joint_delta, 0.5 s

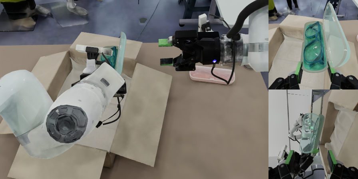R joints 30 -1 -31 -133 86 97 -43, 505 -170 235, 7 99 -11, 4 -12 -99, 76. L joints 30 -40 -77 -142 5 172 -61, 440 -13 188, 79 -10 -60, -6 -99 9, 58. Camera -99 -88 826, 62 -1 -78, -1 -100 0

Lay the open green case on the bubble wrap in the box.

R492493490554374559452501 L520498494439525566532460
